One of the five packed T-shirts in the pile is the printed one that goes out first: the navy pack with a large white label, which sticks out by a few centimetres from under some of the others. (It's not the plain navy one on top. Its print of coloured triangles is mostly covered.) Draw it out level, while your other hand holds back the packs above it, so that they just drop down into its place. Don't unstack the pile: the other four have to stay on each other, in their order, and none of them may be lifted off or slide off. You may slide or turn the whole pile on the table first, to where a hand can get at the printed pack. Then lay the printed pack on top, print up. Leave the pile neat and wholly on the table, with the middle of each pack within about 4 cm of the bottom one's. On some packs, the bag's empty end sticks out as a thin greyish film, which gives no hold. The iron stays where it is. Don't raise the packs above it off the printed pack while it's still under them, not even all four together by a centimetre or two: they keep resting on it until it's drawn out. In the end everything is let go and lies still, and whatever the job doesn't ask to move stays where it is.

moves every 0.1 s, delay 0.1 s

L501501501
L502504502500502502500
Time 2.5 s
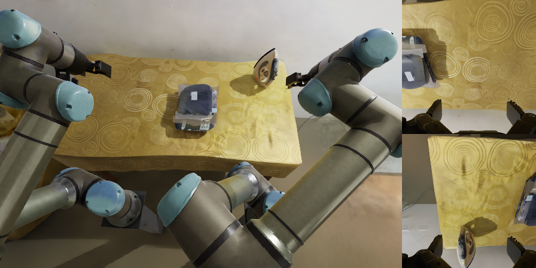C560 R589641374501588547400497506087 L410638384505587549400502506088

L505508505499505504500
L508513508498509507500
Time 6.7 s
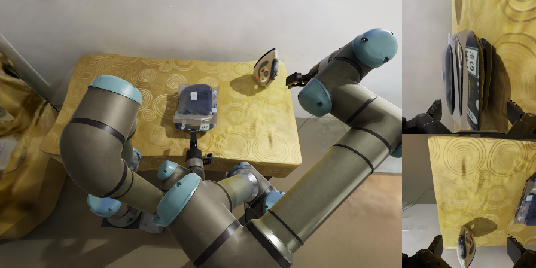C560 R589642374501588547400497506087 L491728375493531595499595469088

hold
hold
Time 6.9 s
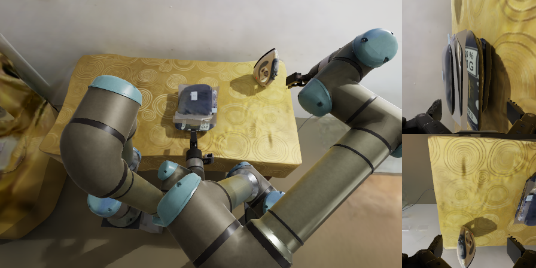C560 R589642374501588547400497506087 L491728375493531595498595469088

hold
R498501502499500501500
R494506508498500503500
R486512517495500506500
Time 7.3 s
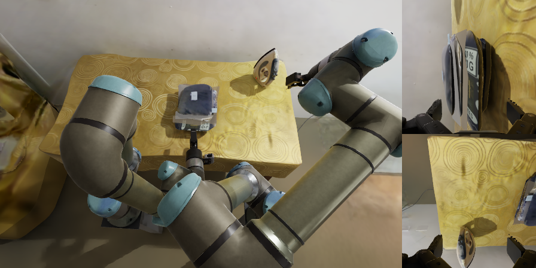C560 R589642374500588547400497506087 L491728375493531595498595469088

R477520526492499509500
R467528533489499511500
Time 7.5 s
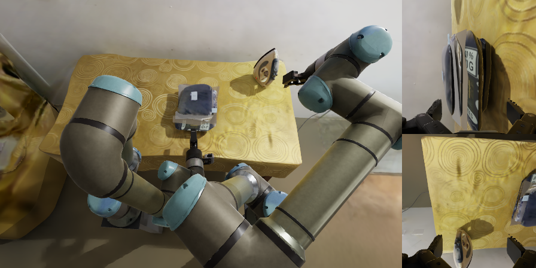C560 R586645378496590544400492506087 L491728375493531595498595469088

R456536538486499512500
R443544541483500511500
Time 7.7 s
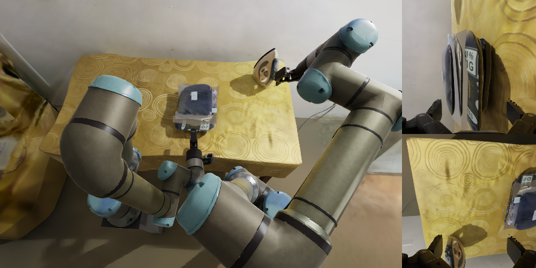C560 R580650384489592537401486506087 L491728375493531595498595469088

R431552540480500509500
R419560535479500505500
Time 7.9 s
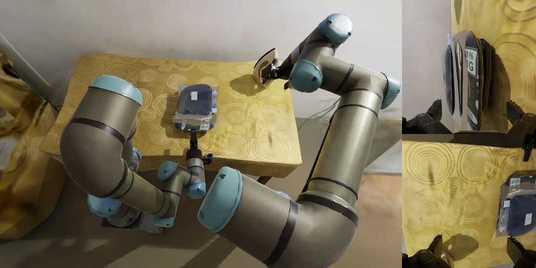C560 R569659392482595526403479508087 L491728375493531595498595469088

R409566528478499502500
R402571518478499499500
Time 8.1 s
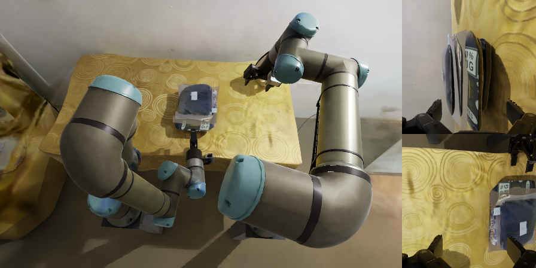C560 R553670398479597512403478511087 L491728375493531595498595469088

R399573506479499496500
R401573494482499492500
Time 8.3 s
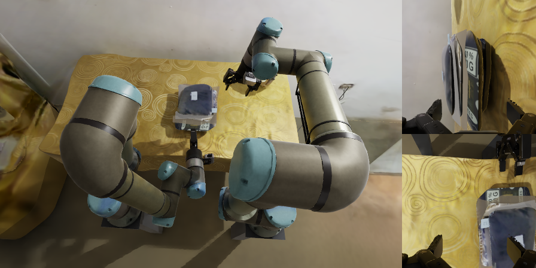C560 R535684401480598498403480513087 L491728375493531595498595469088

R407570485484499490500
R419563479487499490500
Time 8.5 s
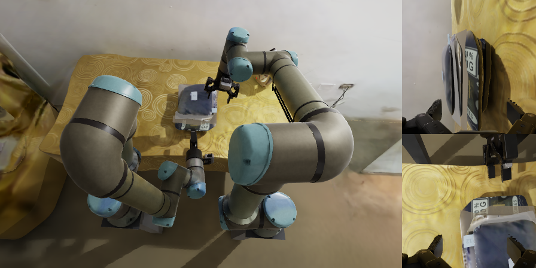C560 R517697399485598487402487514087 L491728375493531595498595469088

R434554477490499491500
R451541479494499493500
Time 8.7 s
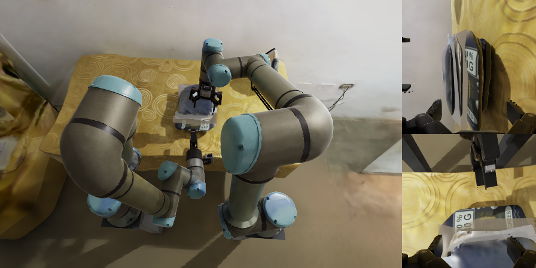C560 R502708395491597479401494515087 L491728375493531595498595469088

R470526486496499495500
R487510494
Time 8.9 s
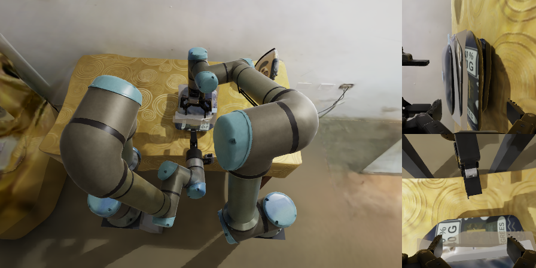C560 R495715392495597475401499514087 L491728375493531595498595469088

R497502499
hold
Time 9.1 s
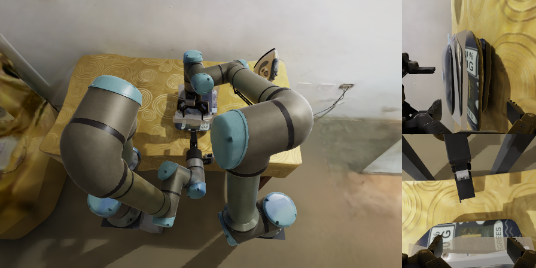C560 R492717390497596474401501514087 L491728375493531595498595469088

hold
hold
R500504501 L500502503500500500460
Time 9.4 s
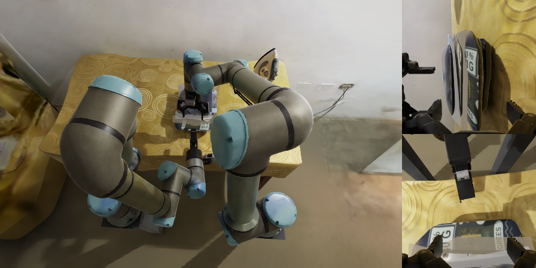C560 R492717390497596474401501514087 L491728375493531595498595469088

R500509501 L501505506500500500460
R500512501 L500507508500500500460
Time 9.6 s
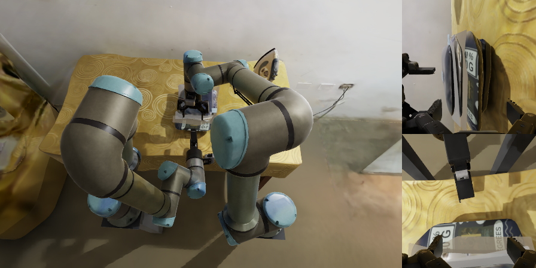C560 R492718391497596474401501514087 L492728375493531595499595469080

R500513500 L499508508500500500472
R500513500 L499507508500500500488
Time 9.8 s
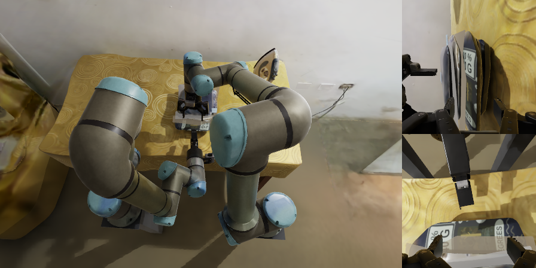C560 R492719391497597474401501514087 L492729376493531595499595469057

R501513500 L499507508
R501513499 L499507508
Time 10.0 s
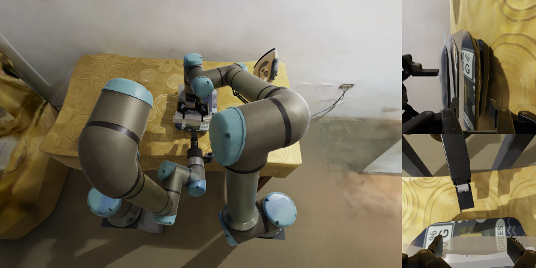C560 R492722391497597474401501514087 L492731378494531595499595469045

R501513500 L499508508
R501513500 L499508508
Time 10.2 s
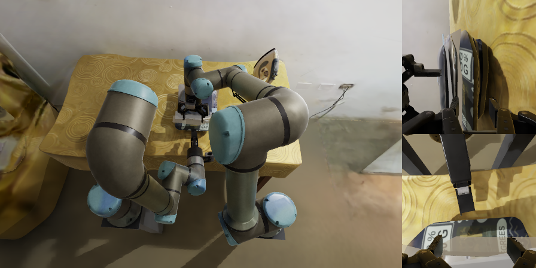C560 R492724391497597474401501514087 L492732379494531595499595469044

R501513500 L499507508
R501509499 L499504505
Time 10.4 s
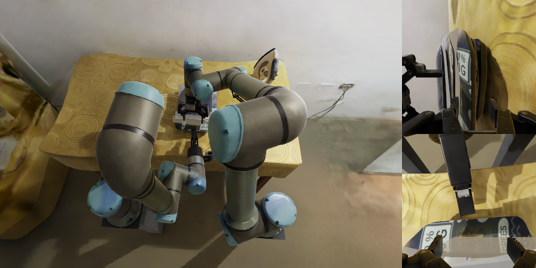C560 R492726391497597474401501514087 L492733381494531595499595469044

R500508500 L499503506
R500508500 L500503507500501501500
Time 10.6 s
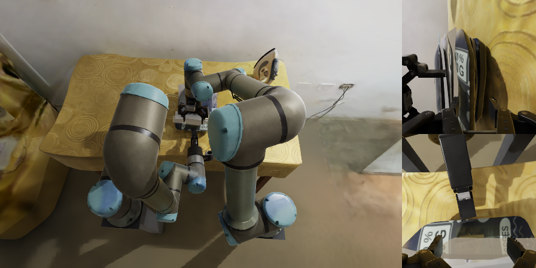C560 R492728391497597474401501514087 L492734381494531595499595469044

R501509500 L499503508
R501508499 L499502507
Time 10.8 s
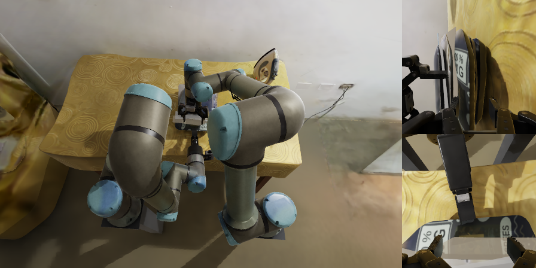C560 R492729392497597474401501514087 L492735383494531595498595469044

R501507499 L499501507
R501506500 L499501507
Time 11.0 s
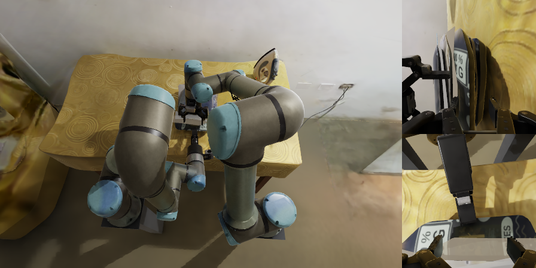C560 R492730391497597474401501514087 L492735383494531595498595469044

R501506500 L499501507
R500505500 L499501505
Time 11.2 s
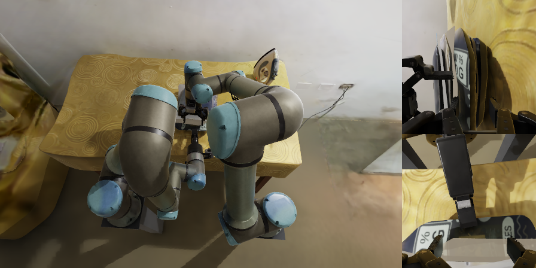C560 R492731392497596474401501514087 L492735385494531595498595469044

R500504500 L500501505
R500503500 L500500505
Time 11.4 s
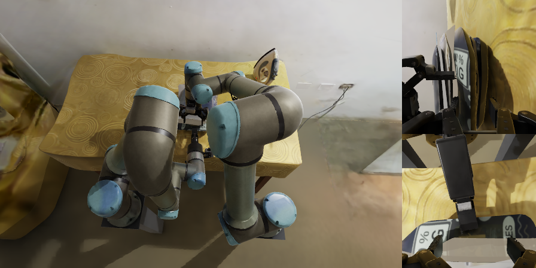C560 R492732392497596474401501514087 L492735386494531595498595469044

R501502501 L499500505
R501502501 L499500504
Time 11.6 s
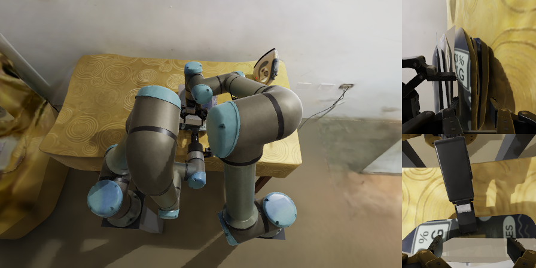C560 R492732392497596474401501514087 L493735387494531595498595469044

L499501504
R500501501 L499501504
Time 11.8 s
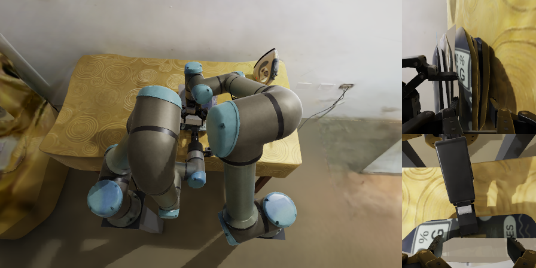C560 R492733392497596474401501514087 L493735387494531595498595469044

R500501502 L499501504
R500501502 L499500503
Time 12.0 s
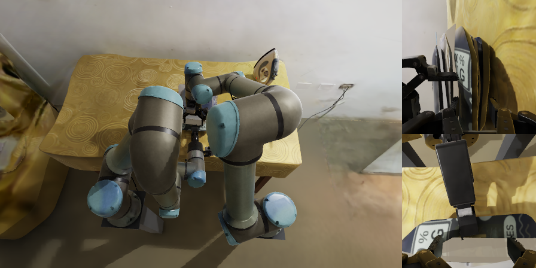C560 R492733392497596474401501514087 L493735388494531595498595469044

L499500503
R501501502 L499500502500500500460
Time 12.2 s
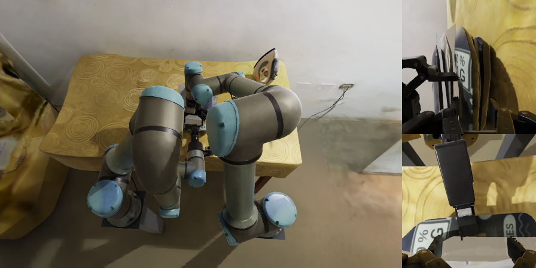C560 R492733392497596474401501514087 L493735388494531595498595469044

R501501503 L499500502500500500460
R500500503 L499500502500500500460
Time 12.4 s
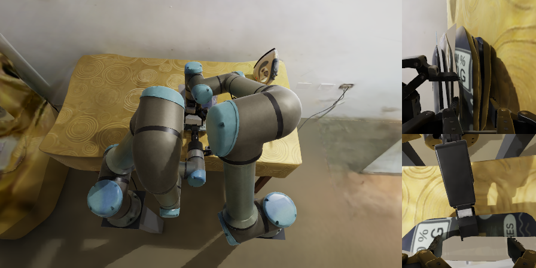C560 R492733393497596474401501514087 L493735389494531595498595469036

R500500503 L499501502500499500472
R500500502 L499501502500499500480
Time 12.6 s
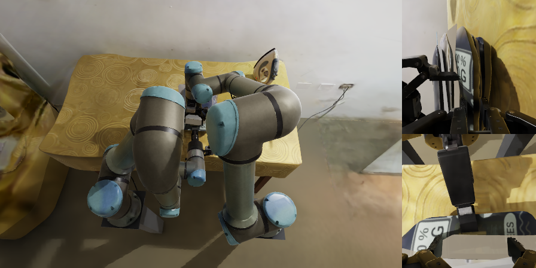C560 R492733393497596474401501514087 L493735389494531595498595469021

R501501503 L500500501500500500480
L500500501500500500480
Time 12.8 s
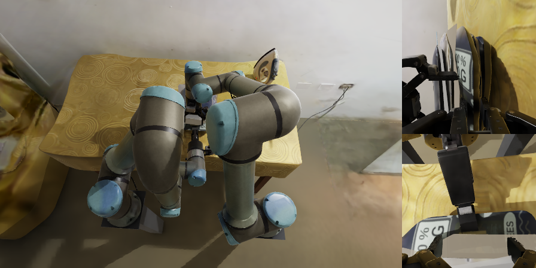C560 R492733394497596474401501514087 L493736389494531595498595469021

hold
hold
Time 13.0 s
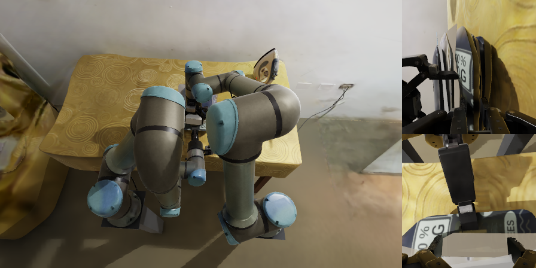C560 R492733394497596474401501514087 L493736389494531595498595469021

hold
hold
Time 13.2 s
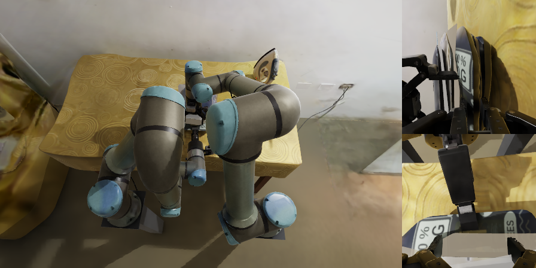C560 R492733394497596474401501514087 L493736389494531595498595469021

hold
hold
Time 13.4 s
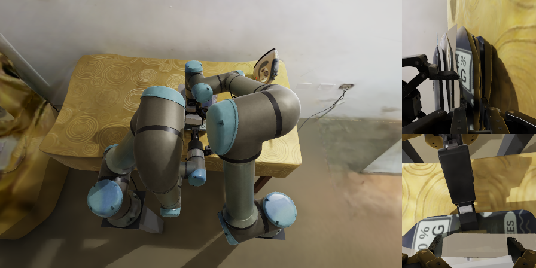C560 R492733394497596474401501514087 L493736389494531595498595469021

L499500494
L499500488
L499500483
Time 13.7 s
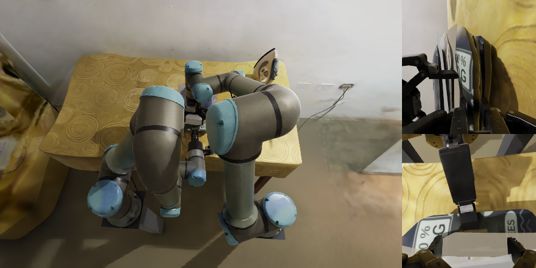C560 R492733394497596474401501514087 L492736388494531595498595469021

L500500485
L500500485
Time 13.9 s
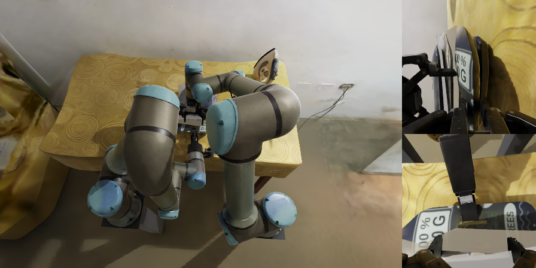C560 R492733394497596474401501514087 L492735385494531595498595469021

L500500485
L500500483
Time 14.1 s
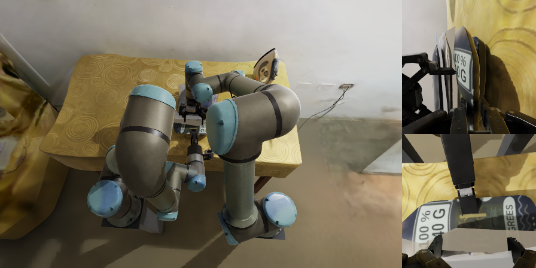C560 R492733394497596474401501514087 L492735384494531595498595469021

L500500485
L500500485
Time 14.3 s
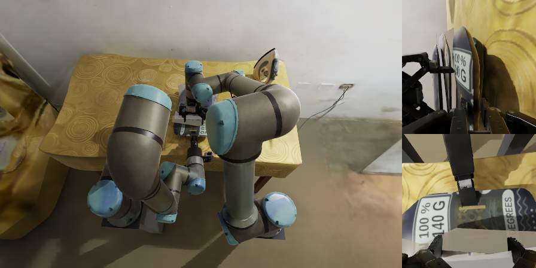C560 R492733394497596474401501514087 L492735380494531595498595469021

L500500485
L500500483
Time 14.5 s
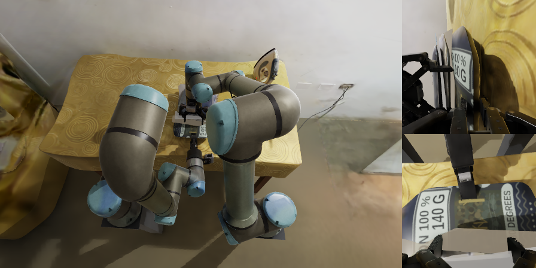C560 R492733394497596474401501514087 L491735377494531595498595469021

L500500485
L500500485
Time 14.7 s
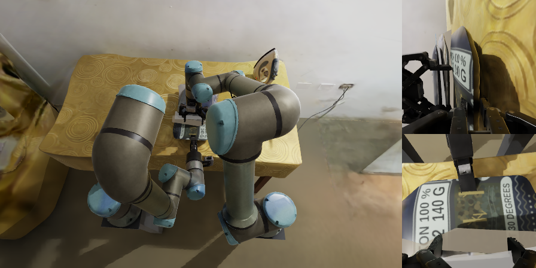C560 R492733394497596474401501514087 L491736374494531595498595469021

L500500484
L500500483
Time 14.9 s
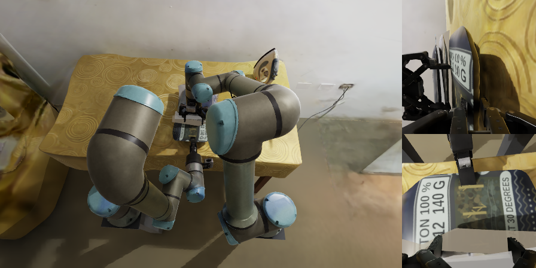C560 R492733394497596474401501514087 L491736373494531595498595469021

L500500485
L500500485
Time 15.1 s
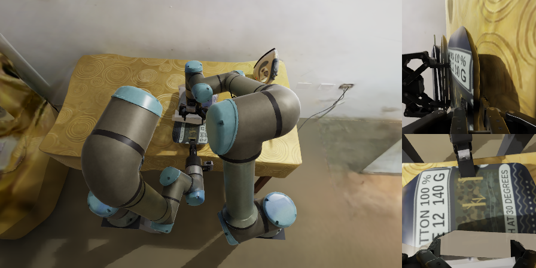C560 R492733394497596474401501514087 L491736369494531595498595469021

L500499484
L501499483
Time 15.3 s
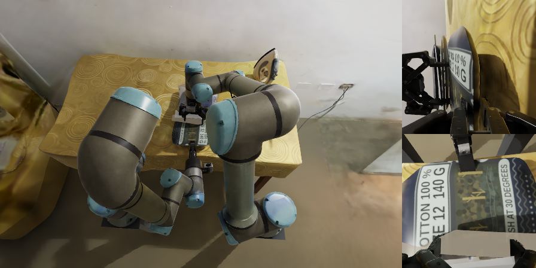C560 R492733394497596474401501514087 L491736367494531595498595469021

L501500485
L501500485
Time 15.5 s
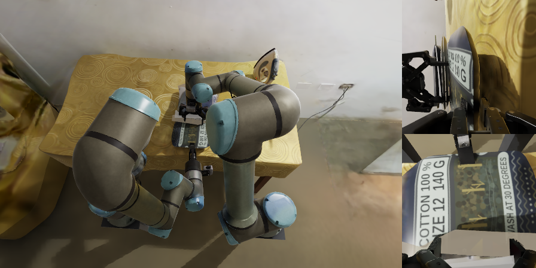C560 R492733394497596474401501514087 L490735364493531595498595469021

L500500484
L500499483
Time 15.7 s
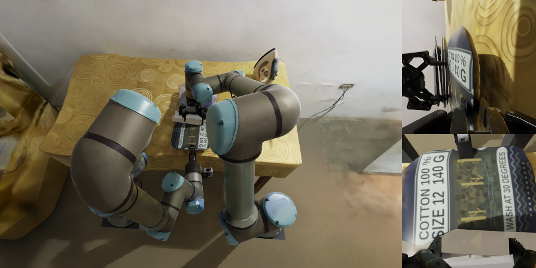C560 R492733394497596474401501514087 L490736361494531595498595469021

L500500485
L500500485
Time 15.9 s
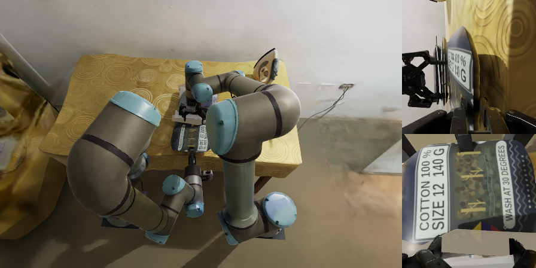C560 R492733394497596474401501514087 L490736359494531595498595469021

L500500484
L501499483
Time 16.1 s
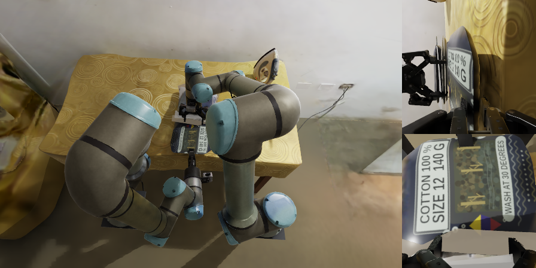C560 R492733394497596474401501514087 L490736356493531595498595469021

L501499485
L501500485
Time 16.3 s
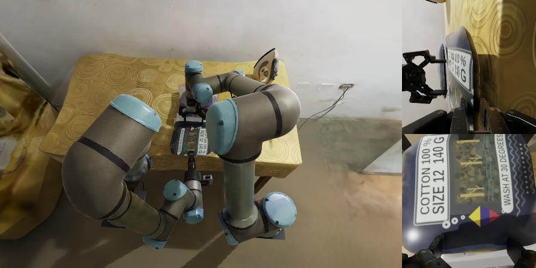C560 R492733394497596474401501514087 L490736353493531595498595469021

L500500485
L500500483
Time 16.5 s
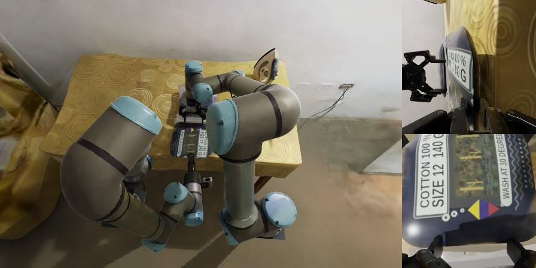C560 R492733394497596474401501514087 L490736350493531595498595469021

L500499485
R499498498 L501494490
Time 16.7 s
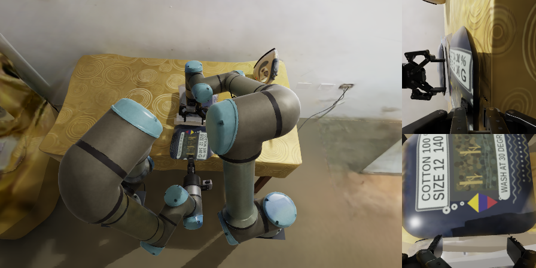C560 R492733394497596474401501514087 L489736347493531595498595469019

R499496496 L501488495500501500483
R499494494 L501484496500501500484
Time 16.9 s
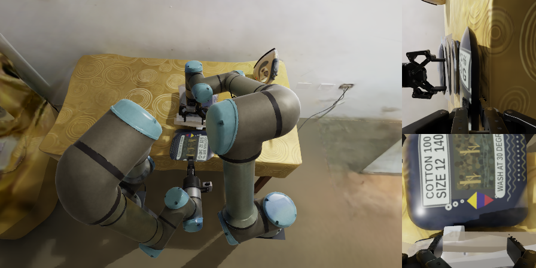C560 R492733394497596474401501514087 L489734346493531595498595469017

R500494494 L501485496500501500484
R500491496 L501485498
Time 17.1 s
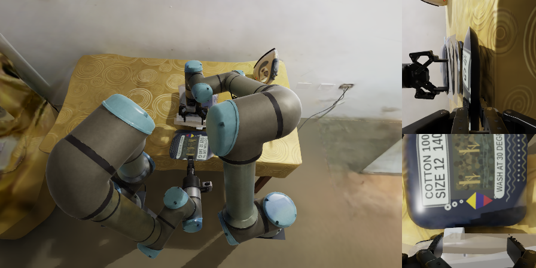C560 R492732393497596474401501514087 L489732345494531595497595469016

R500487498 L501484499
R499483500 L501483499
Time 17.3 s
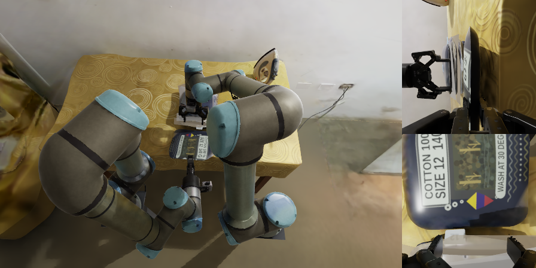C560 R492731392497596474401501514087 L489729345494531595497595469016

R499484501 L501486499
R499484501 L501486499
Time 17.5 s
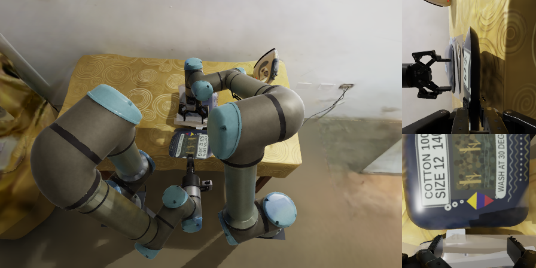C560 R492728393497596474401501514087 L489726345494531595497595469016

R500484500 L501485499
R500482501 L502483499
